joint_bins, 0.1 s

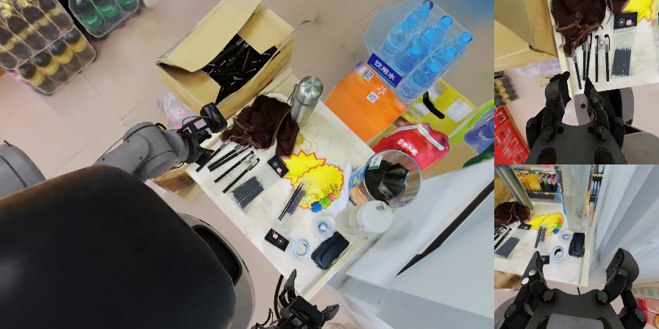R joints -137 -67 85 -113 -75 7 -21, 255 -242 132, 96 13 -26, 13 -99 -2, 121. L joints 109 -89 -84 -128 89 -4 -74, 297 205 129, 44 -7 -90, -16 -99 0, 25. Camera 217 -46 1083, 13 15 -98, 72 -70 -1

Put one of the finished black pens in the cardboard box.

128 128 128 128 128 128 128 255 125 125 133 137 133 132 129 41
